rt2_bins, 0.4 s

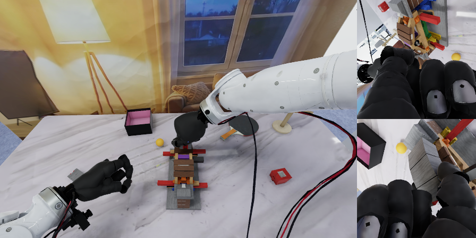R 515 -26 188, 32 -3 -95, -5 -100 1, 39, tips -62 -105 192, -50 -155 204, -50 -116 104, -25 -109 113, -14 -106 107. L 360 126 212, 12 -93 -35, 97 19 -17, 0, tips -9 133 200, -4 126 193, -23 116 122, -2 109 119, 11 106 112. Camera 164 -9 619, 72 1 -69, 0 -100 -2

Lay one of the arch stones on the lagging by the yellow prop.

0 128 130 121 128 128 128 255 128 128 128 128 128 128 128 128 128 128 128 128 128 128 128 128 128 128 128 128 128 255 128 128 128 128 128 128 128 128 128 128 128 128 128 128 128
